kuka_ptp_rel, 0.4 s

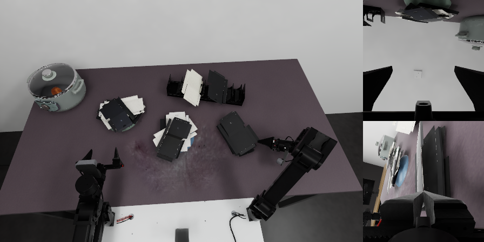R joints -46 125 76 -80 -63 112, 317 -402 64, 39 84 -37, 21 -48 -85, 0. L joints -2 4 9 -10 -1 -5, 243 319 183, 99 0 -14, -1 100 -9, 106. Camera -97 -3 986, 51 -1 -86, -3 -100 -1

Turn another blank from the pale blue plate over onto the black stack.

R: PTP_REL {A1 0.01, A2 0.10, A3 0.17, A4 -0.16, A5 0.07, A6 0.04}
R: GRIP(0.0)
